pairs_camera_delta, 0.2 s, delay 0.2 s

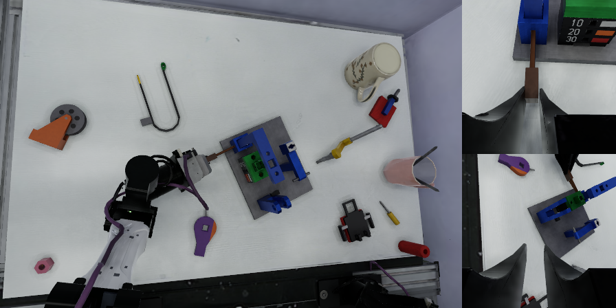R 252 263 484, -91 -29 29, 19 -93 -32, 18. L -63 16 665, 79 -38 48, 45 89 -2, 14. Camera 700, 23 -12 -97

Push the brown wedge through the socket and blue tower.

R: position x=+0 y=+0 z=+0 grip=+1 | L: position x=+10 y=-4 z=+4 rotation rx=-0.3 ry=+0.6 rz=+1.4 grip=-14
